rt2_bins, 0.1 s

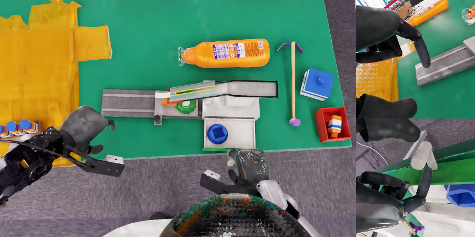R 244 -151 34, 21 25 -94, 98 -4 21, 37, tips 26 122 120, 35 130 153, 23 95 76, -2 102 77, -25 106 74. L 309 205 133, 0 -16 -99, -85 52 -9, 46, tips 48 -118 122, 49 -138 149, 20 -97 66, 0 -104 68, -17 -108 66. Camera 145 9 985, 24 0 -97, -1 -100 0

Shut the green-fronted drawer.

0 127 128 128 128 128 127 232 128 129 126 128 128 128 128 128 128 128 128 128 128 128 128 128 128 128 128 128 128 129 128 128 128 128 128 128 128 128 128 128 128 128 128 128 128
